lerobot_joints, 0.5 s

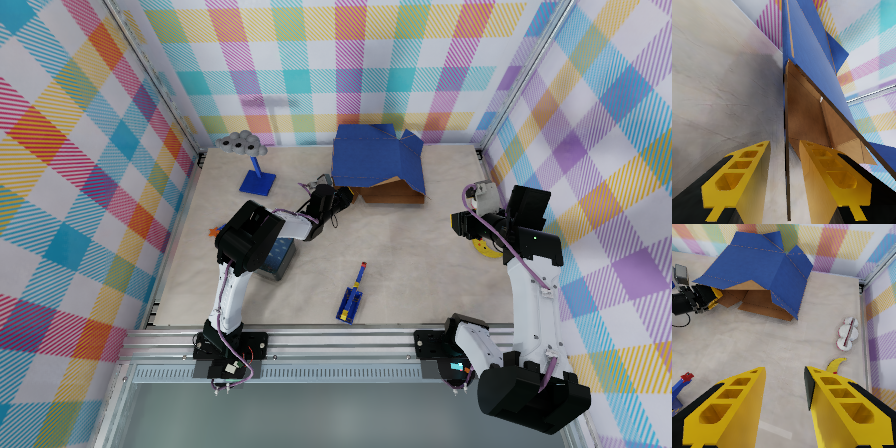R joints -15 56 56 -47 -22 -22, 279 -323 226, 72 18 -67, 24 -97 0, 39. L joints -34 127 69 35 -3 -55, 481 -19 52, 79 -48 -39, -4 -67 74, 29. Camera -109 0 850, 51 1 -86, 0 -100 -2
{"right_j1.pos": -15.4, "right_j2.pos": 55.5, "right_j3.pos": 55.8, "right_j4.pos": -46.6, "right_j5.pos": -22.1, "right_j6.pos": -21.6, "right_grip.pos": 41, "left_j1.pos": -34.2, "left_j2.pos": 127.4, "left_j3.pos": 69.2, "left_j4.pos": 35.0, "left_j5.pos": -3.2, "left_j6.pos": -55.4, "left_grip.pos": 31}

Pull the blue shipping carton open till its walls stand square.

{"right_j1.pos": -15.4, "right_j2.pos": 55.5, "right_j3.pos": 55.8, "right_j4.pos": -46.6, "right_j5.pos": -22.1, "right_j6.pos": -21.6, "right_grip.pos": 42, "left_j1.pos": -34.2, "left_j2.pos": 127.4, "left_j3.pos": 69.2, "left_j4.pos": 35.0, "left_j5.pos": -3.1, "left_j6.pos": -55.4, "left_grip.pos": 0}
